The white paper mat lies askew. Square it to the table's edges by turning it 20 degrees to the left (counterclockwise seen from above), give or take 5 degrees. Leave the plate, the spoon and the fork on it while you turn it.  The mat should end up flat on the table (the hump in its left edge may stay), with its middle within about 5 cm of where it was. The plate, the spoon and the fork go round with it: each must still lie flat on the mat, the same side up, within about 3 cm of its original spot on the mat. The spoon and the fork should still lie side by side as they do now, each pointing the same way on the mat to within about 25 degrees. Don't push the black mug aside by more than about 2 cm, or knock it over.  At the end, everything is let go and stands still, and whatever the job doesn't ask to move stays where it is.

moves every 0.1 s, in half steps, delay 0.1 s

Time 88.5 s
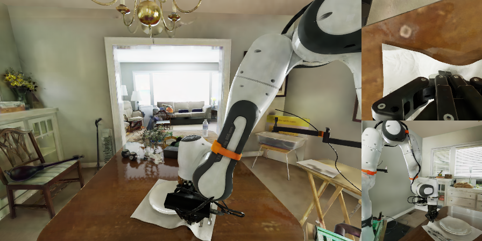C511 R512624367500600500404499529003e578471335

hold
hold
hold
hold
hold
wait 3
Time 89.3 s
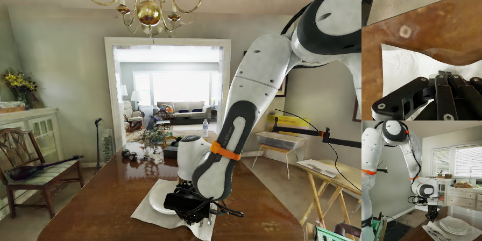C511 R512625367500600500404500528003e578471335

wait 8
R507498502500496500496
R512498505500490500496
R521498509500482500496
R528498514500474502496
R535496518500468502496
R538496519500466502496
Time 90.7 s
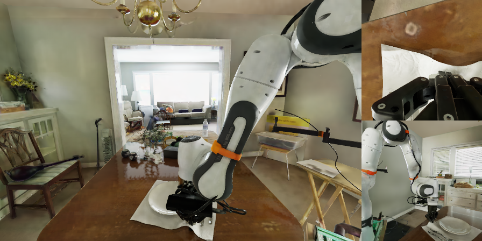C511 R513625368501600500402501522003e578471336

R536494520501466504496
R534492520499466504496
R530492519500466506496
R528490520501468506496
R522490515501474506496
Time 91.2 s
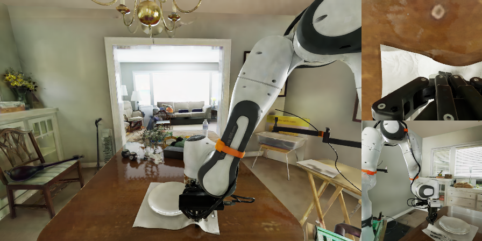C511 R519626371503600499400503503003e581470337

R517490512501478506496
R513490509501482506496
R508492508502486508496
R506492507502488508496
R503492505502492508496
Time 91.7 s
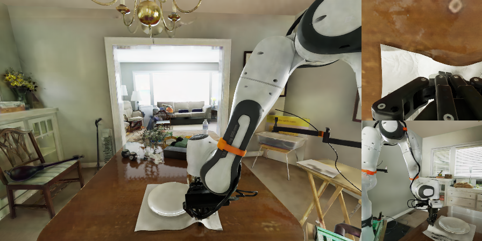C511 R522626373503600499400503494003e582470338

R503490503502492508540
R501490504502494508540
R501488504502494508540
R503486503501496506540
R502466501501498504540
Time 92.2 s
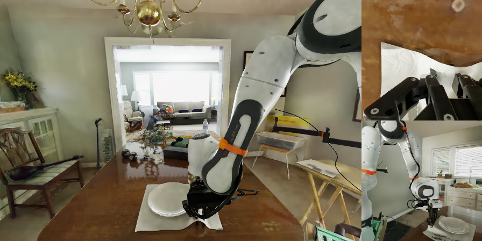C511 R522625373502600499400502491028e583469337

R500448500501500504532
R500412500500502502540
R504380499500502500539
R507356496500500498530
R509344496500500500521
